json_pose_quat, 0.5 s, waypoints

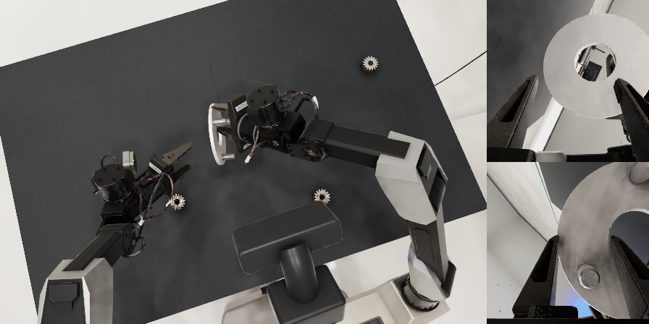R 473 14 198, 61 54 -58, -71 6 -70, 45. L 420 108 157, 46 -81 -36, 38 -19 91, 64. Camera 228 36 930, 18 -6 -98, -31 -95 0
{"right": {"position": [0.473, 0.014, 0.198], "rotation": [0.454, -0.683, 0.568, -0.070], "gripper": 0.045}, "left": {"position": [0.420, 0.108, 0.157], "rotation": [0.558, 0.768, 0.304, 0.080], "gripper": 0.064}}

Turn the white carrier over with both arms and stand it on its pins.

{"right": {"position": [0.491, 0.024, 0.217], "rotation": [0.500, -0.645, 0.576, -0.054], "gripper": 0.001}, "left": {"position": [0.429, 0.097, 0.157], "rotation": [0.576, 0.750, 0.321, 0.054], "gripper": 0.063}}
